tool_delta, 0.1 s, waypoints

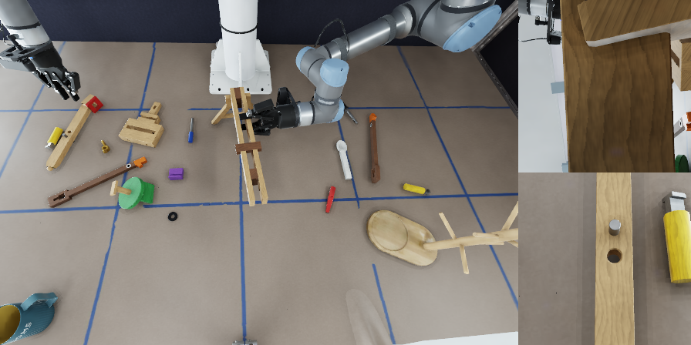R -626 606 552, -4 97 -25, -99 -1 13, 34. L -24 553 425, -98 -2 -21, 0 99 -10, 45. Camera 703, 4 91 41, 100 -5 0

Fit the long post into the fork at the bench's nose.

R507499543501500500501 L500500500500500500460
